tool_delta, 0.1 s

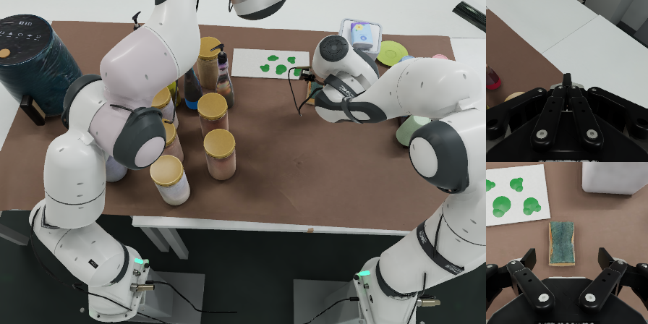R 266 979 782, 13 90 42, 98 -4 -20, 88. L -18 681 904, -41 58 70, 77 -19 61, 0. Camera 1077, 0 90 44, 100 0 0

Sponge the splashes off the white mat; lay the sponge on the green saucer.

R482494510502501501499 L481510504502510493500
